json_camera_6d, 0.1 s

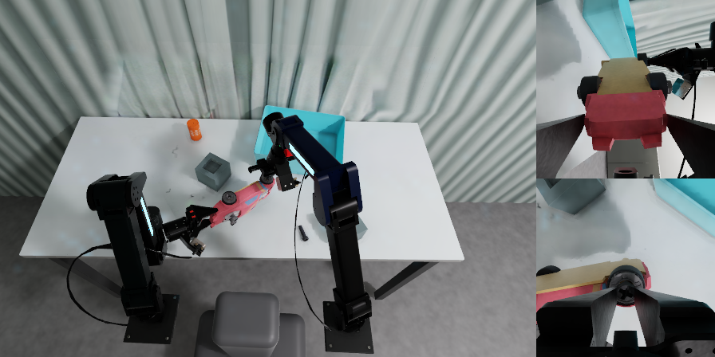R 0 -12 1001, -25 49 83, 87 -26 41, 18. L -172 115 960, 86 -29 41, 25 -46 -85, 91. Camera 1003, 2 -54 -84
{"right": {"position": [0.000, -0.012, 1.001], "rotation": [-0.416, -0.833, 0.364, 0.874, -0.256, 0.413], "gripper": 0.018}, "left": {"position": [-0.172, 0.115, 0.960], "rotation": [-0.434, -0.842, 0.320, 0.254, -0.455, -0.853], "gripper": 0.091}}

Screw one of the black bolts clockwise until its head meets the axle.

{"right": {"position": [-0.001, -0.012, 1.000], "rotation": [-0.414, -0.834, 0.365, 0.875, -0.254, 0.412], "gripper": 0.039}, "left": {"position": [-0.171, 0.115, 0.959], "rotation": [-0.430, -0.845, 0.319, 0.253, -0.452, -0.856], "gripper": 0.053}}
